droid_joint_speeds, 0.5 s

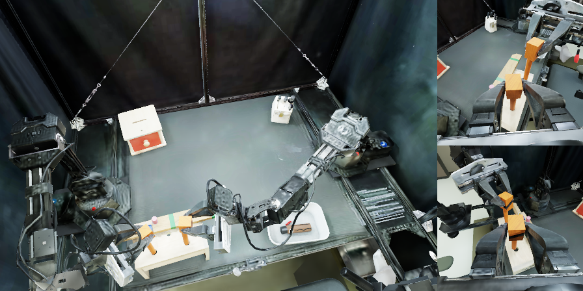R joints 33 38 -39 -67 49 75, -250 177 276, 21 93 -30, 97 -23 -2, 25. L joints -87 0 16 59 106 -118, -245 277 259, 45 -80 -39, -87 -50 1, 26. Camera -510 150 905, 60 -13 -79, -22 -97 -1

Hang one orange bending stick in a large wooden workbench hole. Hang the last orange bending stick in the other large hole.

[0.00, 0.00, 0.07, -0.06, -0.03, 0.09, 0.85, 0.00, 0.02, 0.05, -0.02, -0.04, -0.06, 0.84]
